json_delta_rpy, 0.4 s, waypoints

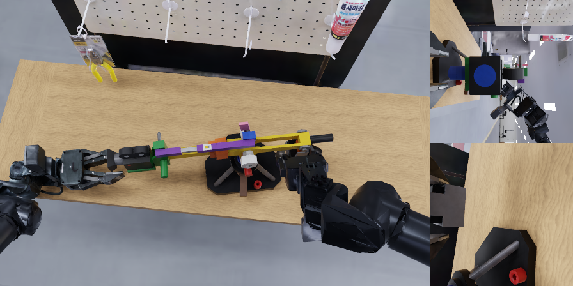R 487 -153 250, 71 10 -69, -20 98 -6, 57. L 415 243 231, 18 -98 5, -98 -18 -1, 33. Camera 136 -7 1164, 36 4 -93, 11 -99 0

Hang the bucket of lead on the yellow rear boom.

{"right": {"position": {"x": -4.7, "y": -5.2, "z": 0.7}, "rotation": {"roll": -0.6, "pitch": 0.4, "yaw": -0.4}, "grip": 0.54}, "left": {"position": {"x": 0.0, "y": -0.1, "z": 0.0}}}
